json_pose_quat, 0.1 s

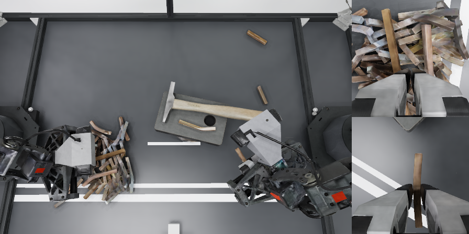R -68 -164 147, 29 18 -94, 54 -84 1, 8. L -65 195 99, 4 -36 -93, -99 -14 1, 0. Camera -131 -13 704, 29 1 -96, 0 -100 -1
{"right": {"position": [-0.068, -0.164, 0.147], "rotation": [0.046, -0.944, -0.280, -0.170], "gripper": 0.008}, "left": {"position": [-0.065, 0.195, 0.099], "rotation": [0.123, 0.742, -0.646, 0.135], "gripper": 0.000}}

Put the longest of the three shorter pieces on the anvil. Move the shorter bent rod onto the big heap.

{"right": {"position": [-0.079, -0.175, 0.147], "rotation": [0.047, -0.944, -0.279, -0.169], "gripper": 0.000}, "left": {"position": [-0.063, 0.194, 0.117], "rotation": [0.122, 0.742, -0.645, 0.135]}}
